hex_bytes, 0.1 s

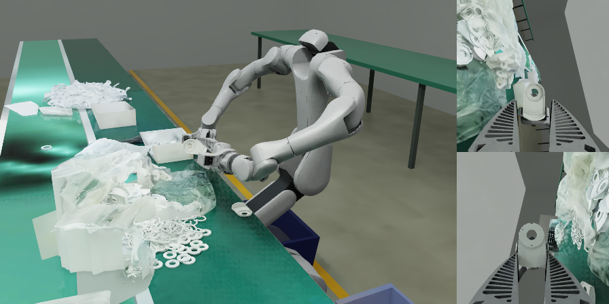R -100 622 1754, 0 -19 -98, -12 97 -19, 54. L -102 606 1680, -53 10 84, 12 -97 20, 66. Camera 810, 0 34 94, 100 0 0

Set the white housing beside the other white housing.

800800800800800800A55800800800800800800736
